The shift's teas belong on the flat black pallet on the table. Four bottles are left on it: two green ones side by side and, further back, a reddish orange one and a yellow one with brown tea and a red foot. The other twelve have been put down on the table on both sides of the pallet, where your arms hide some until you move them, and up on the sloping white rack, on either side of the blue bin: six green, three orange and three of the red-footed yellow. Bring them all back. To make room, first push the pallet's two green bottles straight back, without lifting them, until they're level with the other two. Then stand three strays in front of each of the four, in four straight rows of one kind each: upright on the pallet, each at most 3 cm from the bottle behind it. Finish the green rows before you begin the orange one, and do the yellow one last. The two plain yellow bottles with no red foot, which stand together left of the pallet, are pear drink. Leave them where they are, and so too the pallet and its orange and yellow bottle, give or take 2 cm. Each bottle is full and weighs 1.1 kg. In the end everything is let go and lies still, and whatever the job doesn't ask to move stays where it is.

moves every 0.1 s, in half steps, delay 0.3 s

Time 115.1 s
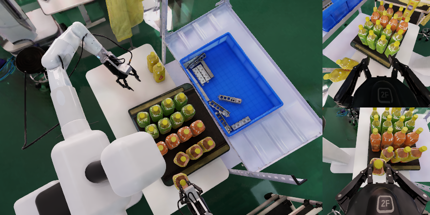C574 R525783230468578554586501551030e518692145 L465778362560572464448500414066e382696358

R462528579504486499490
R465522572502494500490
R477516550504500501490
R488516532
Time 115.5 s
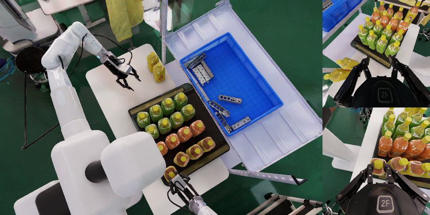C574 R511794241458578547575501566030e524695154 L465778362560571464448500414066e382696358

R496516516
R499512512
R501508513
R503506511
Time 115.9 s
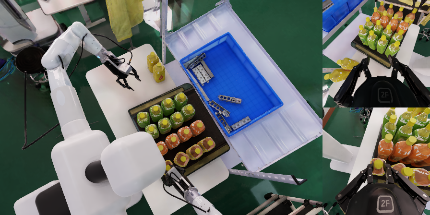C574 R507800248458577547575501566030e527698158 L465778362560571464448500414066e382696358

R501500511
R505500505
R507500504
R507500504
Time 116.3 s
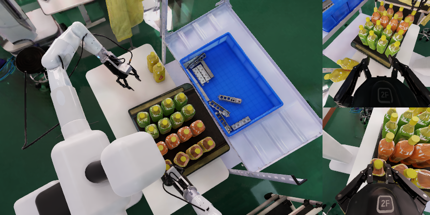C574 R506802249457577548575501566030e527699159 L465778362560571464448500414066e382696358

R507500504
R507500504
R507500504
R507500504
R507498504500502498537
R507498504500502498537
R512480495500500498531
R514462485500500500513
R529446468
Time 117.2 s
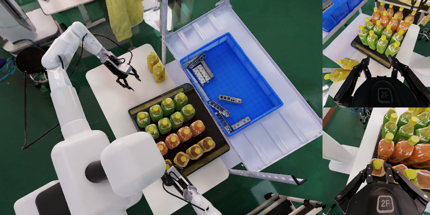C574 R506802250457576548575500566033e527700159 L465778362560571464448500414066e382696358

R538438454502500500500
R543444443
R539454436
R530468446498502500500
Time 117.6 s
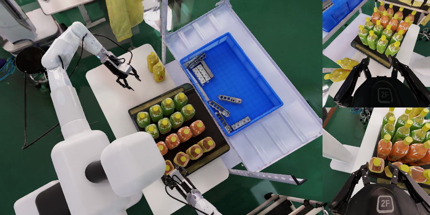C574 R511794245457577548575500566065e526696156 L465778362560571464448500414066e382696358

R522474462
R511486482
R503496495
hold
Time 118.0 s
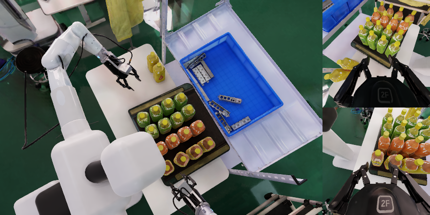C574 R518786234458577548575500566065e524692153 L465778362560571464448500414066e382696358

hold
hold
hold
hold
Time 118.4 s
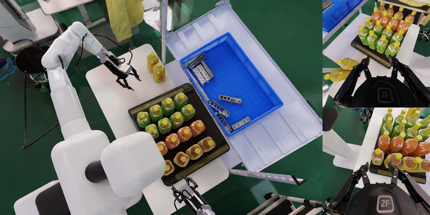C574 R519785232458577548575500566065e524692152 L465778362560571464448500414066e382696358

hold
hold
hold
hold
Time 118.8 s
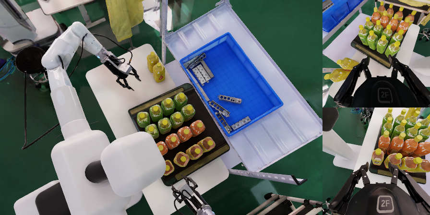C574 R519785232458577548575500566065e524692152 L465778362560571464448500414066e382696358

hold
hold
hold
hold
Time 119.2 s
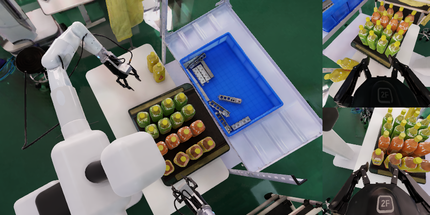C574 R519785232458577548575499566065e524692152 L465778362560571464448500414066e382696358

done
